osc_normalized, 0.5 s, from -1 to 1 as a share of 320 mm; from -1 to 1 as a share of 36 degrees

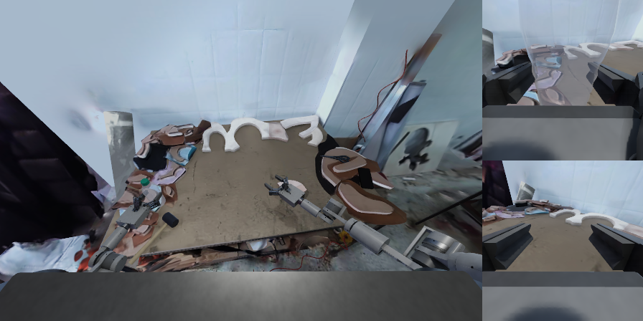R 667 -180 204, 77 61 -19, 63 -77 9, 74. L 577 484 209, 96 -16 -21, -16 -99 0, 69. Base. Camera 106 2 969, 69 -1 -73, 0 -100 0

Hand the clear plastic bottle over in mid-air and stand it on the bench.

[-0.353, 0.124, -0.146, 0.061, 0.105, 0.475, -1.00, 0.000, 0.000, 0.000, 0.000, 0.000, 0.000, -0.72, 0.000, 0.000, 0.000]
